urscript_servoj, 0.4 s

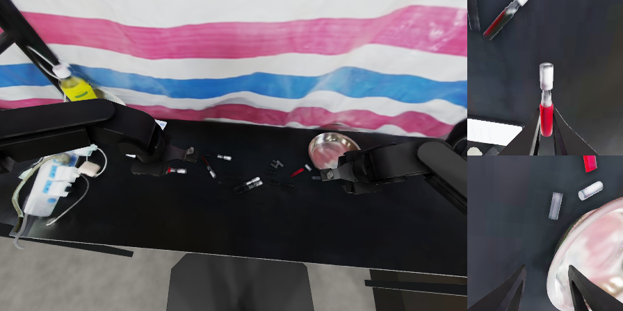R joints -14 45 31 -100 -8 62 55, 449 -282 27, 26 3 -97, 96 9 26, 46. L joints 59 -46 -91 99 47 -36 -64, 459 202 70, 3 -1 -100, -99 11 -3, 13. Torso joints 60. Base. Camera 219 23 556, 50 0 -87, -1 -100 0
servoj([-0.2401, 0.7934, 0.5397, -1.7403, -0.1439, 1.0787, 0.9547]) # right
rq_move(137) # right
servoj([1.0251, -0.8077, -1.5845, 1.7249, 0.8222, -0.6269, -1.1212]) # left
rq_move(223) # left
set_torso([0.060])
set_base([0.000, 0.000, 0.0000])

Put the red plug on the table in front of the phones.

servoj([-0.2415, 0.7930, 0.5398, -1.7401, -0.1439, 1.0787, 0.9547]) # right
rq_move(136) # right
servoj([0.9875, -0.8902, -1.5949, 1.7351, 0.7217, -0.6703, -1.0136]) # left
rq_move(255) # left
set_base([0.000, 0.000, 0.0005])
